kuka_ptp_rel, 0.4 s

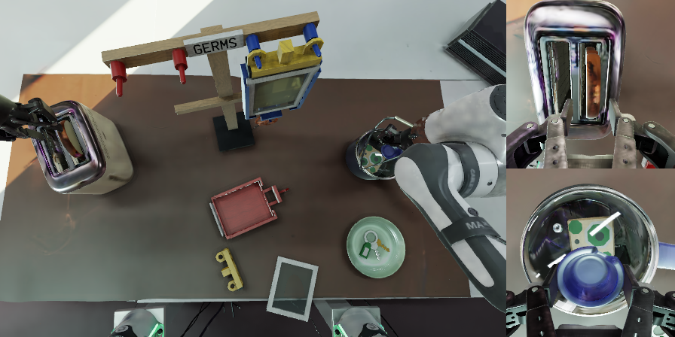R joints 14 12 -16 -107 -4 121 43, 620 -426 142, 4 -11 -99, -65 -75 6, 64. L joints -7 14 12 -85 -4 100 -18, 635 490 257, 0 1 -100, 47 -88 -1, 46. Camera 470 4 763, 15 -2 -99, 0 -100 2

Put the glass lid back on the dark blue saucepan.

R: PTP_REL {A1 -0.31, A2 -0.14, A3 0.36, A4 -0.05, A5 -0.12, A6 -0.06, A7 0.10}
R: GRIP(23.4)
L: GRIP(45.9)
